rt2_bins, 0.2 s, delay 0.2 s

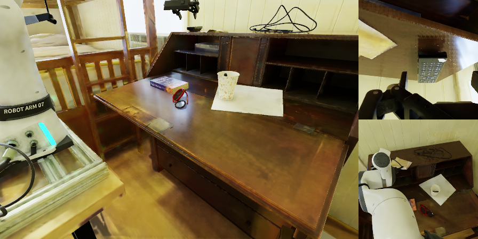R 852 134 315, 66 22 -72, -32 95 0, 88. Camera -37 -623 299, 63 61 -49, 68 -73 -3

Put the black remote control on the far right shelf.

0 128 128 128 128 127 127 0
